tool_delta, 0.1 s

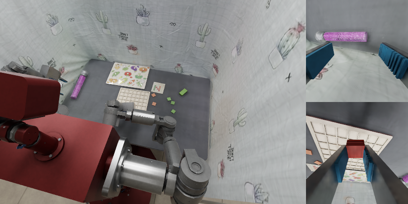R -171 819 423, -2 93 38, -100 0 -5, 23. L -555 761 548, 7 94 32, -19 33 -93, 74. Camera 910, 0 86 50, 100 0 0

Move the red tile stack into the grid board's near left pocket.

R493511503495499488489 L501502501500500500500
